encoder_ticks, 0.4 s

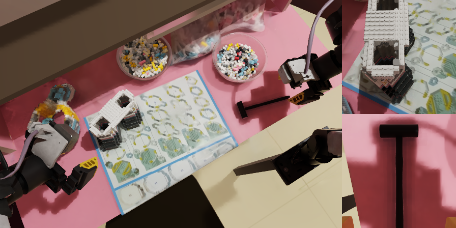R joints -27 74 52 -75 -29 -105, 187 -315 115, 11 49 -86, 97 -24 -1, 60. L joints 5 82 68 -61 45 68, 299 224 191, 26 -67 -69, -93 -36 0, 93. Camera 123 84 728, 25 -14 -96, -50 -87 0
1737,2893,2637,1189,1720,851,60,2110,2985,2826,1353,2555,2827,93

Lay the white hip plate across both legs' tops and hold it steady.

done
